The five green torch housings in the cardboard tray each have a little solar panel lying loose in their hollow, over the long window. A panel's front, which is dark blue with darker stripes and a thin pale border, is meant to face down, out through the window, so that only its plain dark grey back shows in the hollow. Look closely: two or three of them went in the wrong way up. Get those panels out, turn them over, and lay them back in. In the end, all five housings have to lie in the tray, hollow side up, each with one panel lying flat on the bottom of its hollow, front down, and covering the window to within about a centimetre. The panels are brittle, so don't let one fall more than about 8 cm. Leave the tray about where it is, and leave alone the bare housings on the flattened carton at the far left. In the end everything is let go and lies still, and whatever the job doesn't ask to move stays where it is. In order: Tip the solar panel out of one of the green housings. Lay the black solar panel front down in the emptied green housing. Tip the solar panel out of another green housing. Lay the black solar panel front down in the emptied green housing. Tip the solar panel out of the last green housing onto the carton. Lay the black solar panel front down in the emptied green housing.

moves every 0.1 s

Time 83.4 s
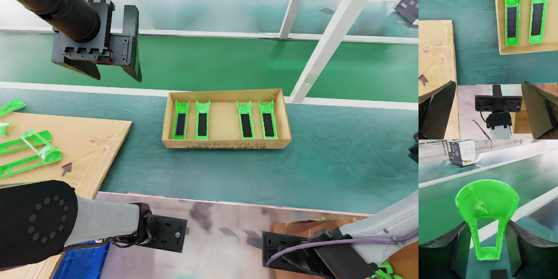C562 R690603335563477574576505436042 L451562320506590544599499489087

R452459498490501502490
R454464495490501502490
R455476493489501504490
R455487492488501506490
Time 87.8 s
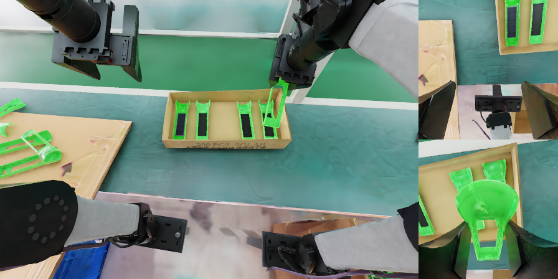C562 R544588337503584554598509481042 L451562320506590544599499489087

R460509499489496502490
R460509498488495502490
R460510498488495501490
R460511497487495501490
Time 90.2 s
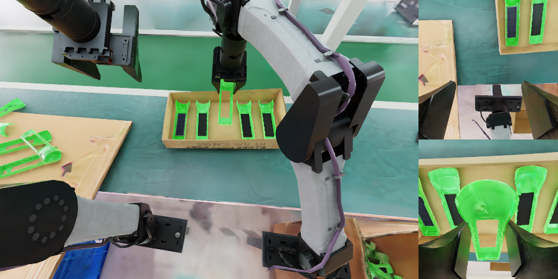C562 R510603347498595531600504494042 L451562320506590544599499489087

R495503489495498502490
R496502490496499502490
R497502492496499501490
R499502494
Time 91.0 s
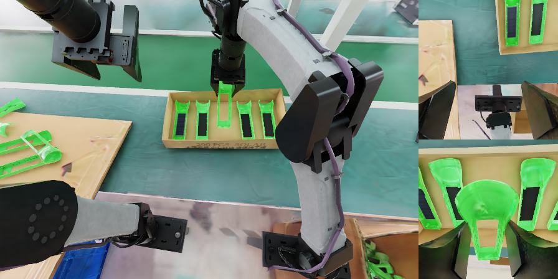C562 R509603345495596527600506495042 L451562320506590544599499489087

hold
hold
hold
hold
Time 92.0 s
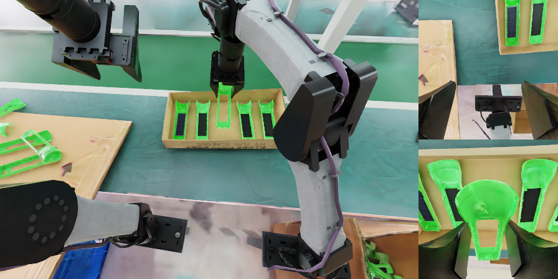C562 R509605345496596526600506495042 L451562320506590544599499489087

R501532500493500497490
R501530499493500497490
R501527498494500498490
R501525498494500498490
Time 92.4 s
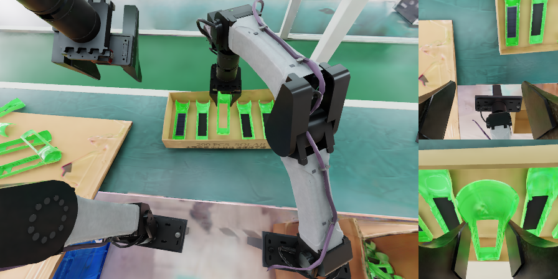C562 R509616345499598518600502495042 L451562320506590544599499489087

R502524498495500498490
R502524497495500498490
R502522497495500498490
R502519498496500498490
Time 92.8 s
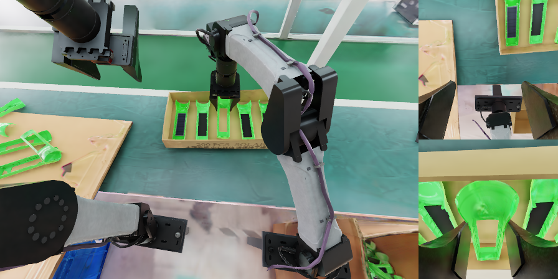C562 R509622344501599513600499495042 L451562320506590544599499489087

R502518498496500498490
R502515498497500498490
R502512498
R501509499498500499490
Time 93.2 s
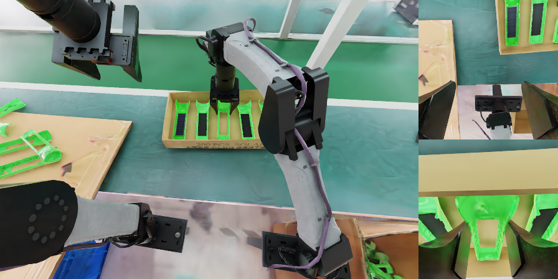C562 R509626343503599510600498495042 L451562320506590544599499489087

R502511498
R502513497497500499490
R502512497497500499490
R502511497
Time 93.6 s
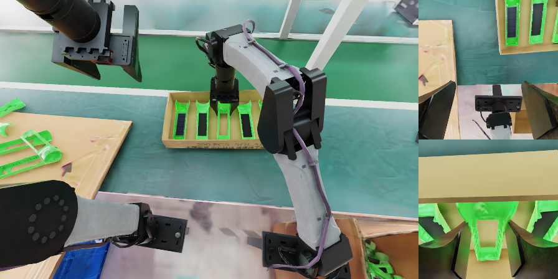C562 R509628343503600509600497495042 L451562320506590544599499489087

R502509498
R502506498498500499514
R501504499499500499514
R501503499499500500513
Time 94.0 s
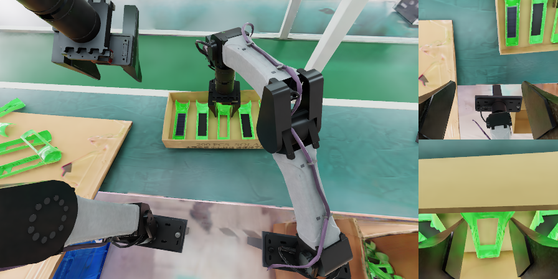C562 R510629343504600508600497495054 L451562320506590544599499489087

R501502499
hold
R501501499
hold
R502501499
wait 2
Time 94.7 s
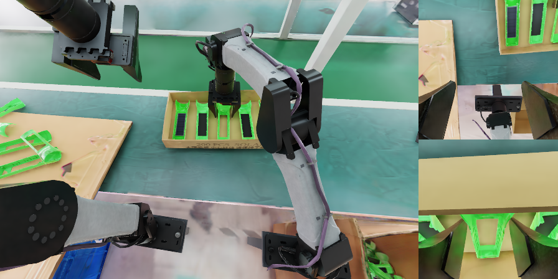C562 R510630343504600507600496495055 L451562320506590544599499489087

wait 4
R499498501
R499498501
R499488502503500501500
R499478503506500502500
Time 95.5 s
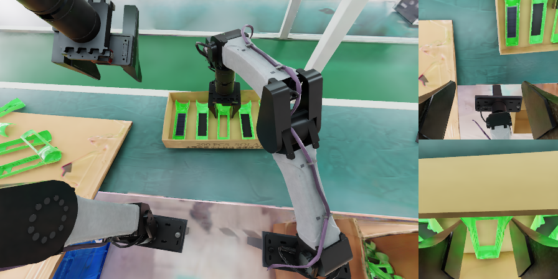C562 R510630342504600507600496495055 L451562320506590544599499489087

R498460505510500504500
R497440507514500506500
R500429511519500507500
R504426512521501507500
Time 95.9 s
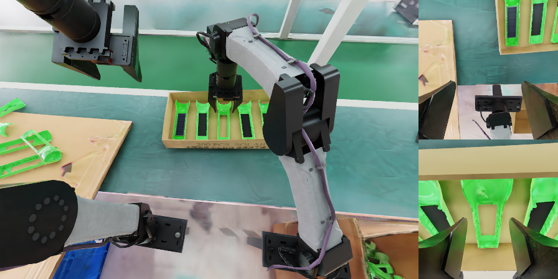C562 R510620343500599515600500494055 L451562320506590544599499489087

R518439508521502505510
R530453507520503504510
R533467507516504502506
R537472511517504500500
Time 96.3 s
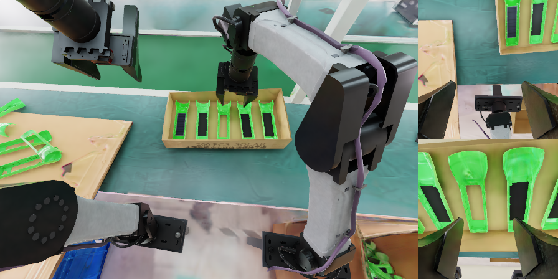C562 R517610341498597525599505491064 L451562320506590544599499489087

R538475511517504499500
R544476505516504497500
R534474509516503498500
R536474509516503497500
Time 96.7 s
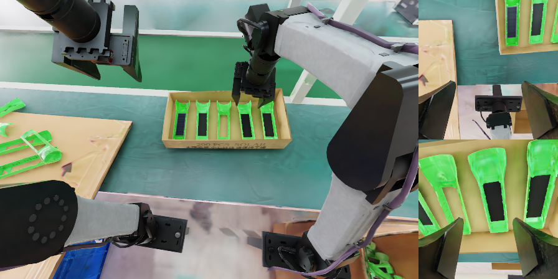C562 R528609339499595531599505487064 L451562320506590544599499489087

R538477507516503496500
R545481502515504495500
R539479505514504496500
R539478507515504495500
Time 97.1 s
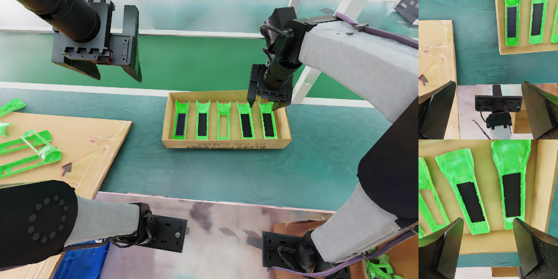C562 R540608337502593536598505482064 L451562320506590544599499489087

R540478507515503495500
R547481502514504494500
R539479505513503495500
R539479505514503495500
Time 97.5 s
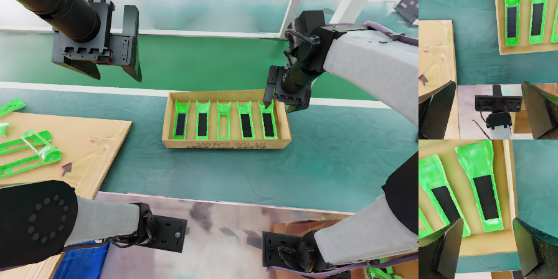C562 R551608335506591541597504478064 L451562320506590544599499489087

R540480504514503494500
R547482500513504494500
R538480504512503494500
R537480505512502494500
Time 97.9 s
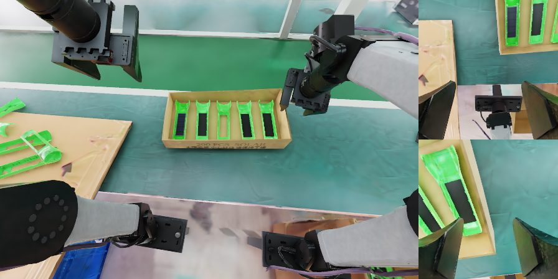C562 R563608332510589545596502473064 L451562320506590544599499489087

R538482503512501494500
R545484498511502494500
R536482501511502496500
R534481504510500496500
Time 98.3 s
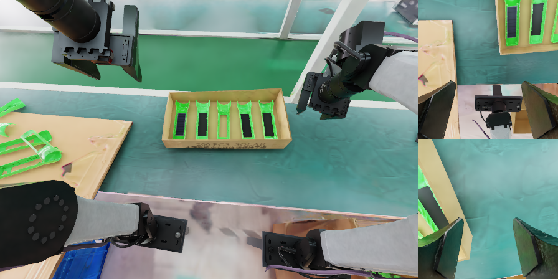C562 R576609329516587546595499468064 L451562320506590544599499489087

R534483504508499496500
R529485503507499497500
R535487503507500497500
R537489505508499496500
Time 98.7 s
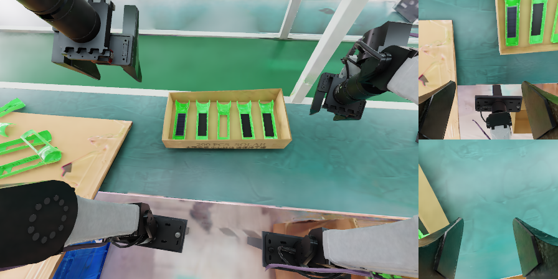C562 R586609328518587547594499466064 L451562320506590544599499489087

R540490506508499496500
R544492506508500496500
R544494507508500496500
R546497508507500496500
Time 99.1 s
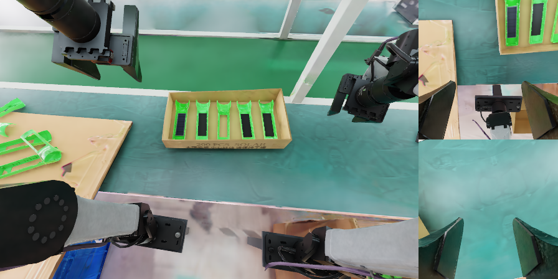C562 R599608326522585549592498462064 L451562320506590544599499489087

R535497510506499496500
R536495511507499495500
R540491513509500495500
R549490512510501494500
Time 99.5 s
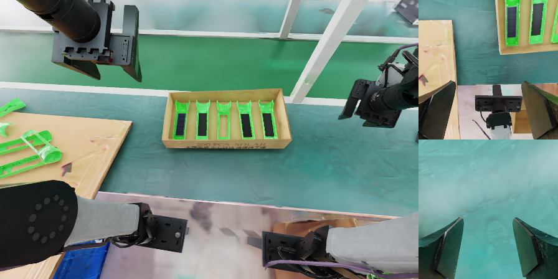C562 R609612324523584548591498459064 L451562320506590544599499489087

R541489513509501494500
R541487514509500493500
R544485516509500493500
R552486515510501493500
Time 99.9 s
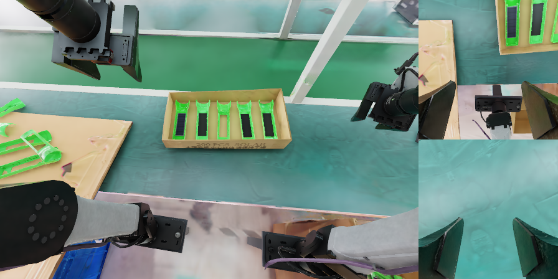C562 R620613324526583549590498456064 L451562320506590544599499489087

R544486513509501493500
R543487511509500493500
R544487513509500493500
R552487514509501492500
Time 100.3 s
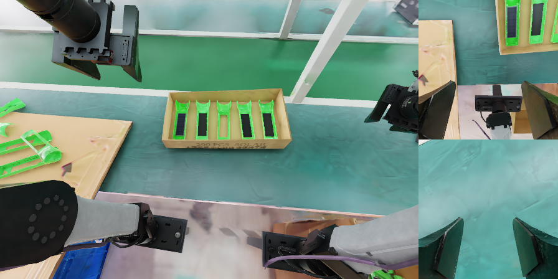C562 R631615323530581551588498452064 L451562320506590544599499489087

R545487511508501493500
R544487511508501492500
R546487511508500492500
R554487511509501492500
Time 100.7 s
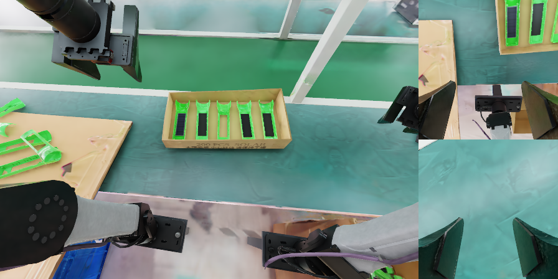C562 R643616322533579551586497449064 L451562320506590544599499489087

R545487510508501492500
R545488508508501492500
R546488509507501492500
R554489510508501492500
